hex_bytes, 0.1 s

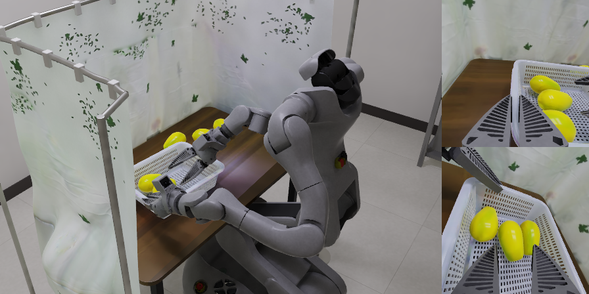R -162 1141 1486, -73 66 -16, -56 -45 69, 69. L -255 1132 1334, -58 48 66, 69 -13 71, 14. Camera 1235, 0 56 83, 100 0 0

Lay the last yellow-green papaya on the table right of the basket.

7EE7ED8678157F87F975E800800800800800800F09
